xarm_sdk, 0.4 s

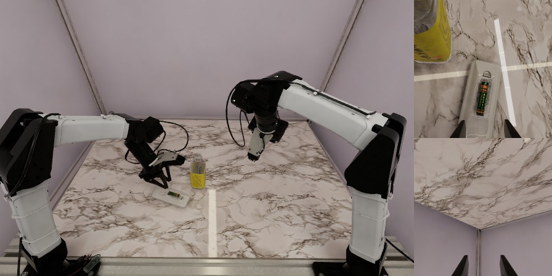R 344 -207 222, 42 -35 -84, 63 78 -1, 30. L 254 141 82, -24 -51 -83, -97 11 22, 35. Camera -160 8 636, 76 -1 -65, 0 -100 2
right.set_servo_cartesian([343.6, -207.0, 222.1, -179.4, 33.1, 141.5])
right.set_gripper_position(271)
left.set_servo_cartesian([253.8, 140.9, 82.5, 165.3, -31.3, -88.7])
left.set_gripper_position(319)

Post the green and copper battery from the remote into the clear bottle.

right.set_servo_cartesian([343.5, -207.0, 222.0, -179.4, 33.1, 141.5])
right.set_gripper_position(273)
left.set_servo_cartesian([251.2, 140.2, 70.6, 177.6, -34.5, -106.2])
left.set_gripper_position(326)
